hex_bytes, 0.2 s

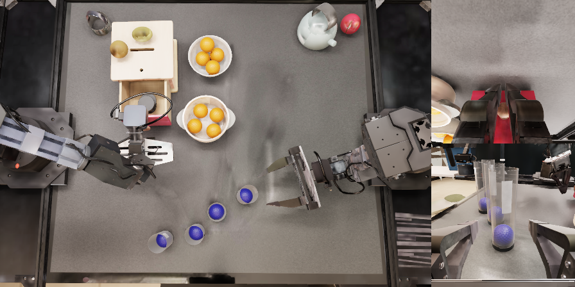R 122 872 48, -96 6 -28, -28 0 96, 63. L -167 896 164, -2 89 46, -100 0 -3, 4. Camera 943, 0 98 18, 100 0 0

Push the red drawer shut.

89780178B8008008000007FE7F47F68078037FEF0D
